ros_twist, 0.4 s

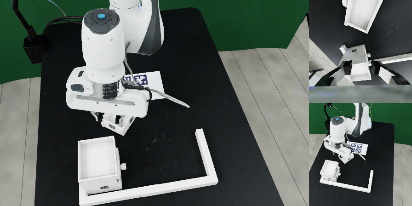R 475 -104 161, 18 -10 -98, 31 95 -4, 39. Camera 853 -56 776, -54 11 -83, 19 98 0

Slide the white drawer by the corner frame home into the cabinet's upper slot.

twist: {linear: {x: -0.120, y: -0.042, z: -0.001}, angular: {x: 0.01, y: 0.06, z: 0.71}}
gripper: {position: 0.040}
